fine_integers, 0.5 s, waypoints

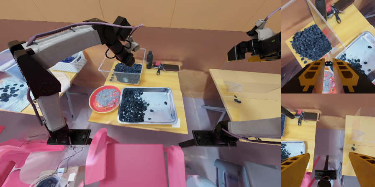R 282 -444 306, 47 1 -88, 0 -100 -1, 94. L 380 72 205, 37 -31 -88, -67 -74 -2, 18. Camera -81 4 558, 56 0 -83, 1 -100 0
28194,-44372,30550,-30343,103,-7596,9440,37972,7155,20527,27000,-10398,7043,1766

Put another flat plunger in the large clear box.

28189,-44365,30556,-30340,99,-7598,9440,43118,8870,18273,26537,-10627,7534,830
